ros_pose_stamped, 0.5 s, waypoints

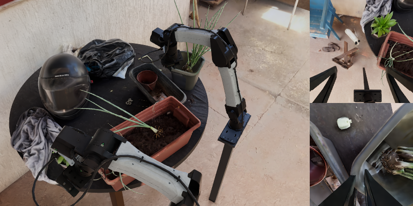R 391 -391 123, 7 -23 -97, -67 -73 12, 16. L 279 355 310, 47 1 -88, 0 -100 -1, 98. Camera -146 610 1090, 36 -57 -73, -85 -53 0
right_pose: {position: {x: 0.3909, y: -0.3913, z: 0.1228}, orientation: {x: 0.928, y: -0.354, z: 0.073, w: 0.094}}
right_gripper: {position: 0.0158}
left_pose: {position: {x: 0.2793, y: 0.3547, z: 0.3103}, orientation: {x: -0.970, y: 0.001, z: -0.245, w: 0.004}}
left_gripper: {position: 0.0982}

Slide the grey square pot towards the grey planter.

right_pose: {position: {x: 0.3899, y: -0.3912, z: 0.1240}, orientation: {x: 0.928, y: -0.353, z: 0.076, w: 0.092}}
right_gripper: {position: 0.0070}
left_pose: {position: {x: 0.2795, y: 0.3548, z: 0.3105}, orientation: {x: -0.969, y: 0.001, z: -0.245, w: 0.004}}
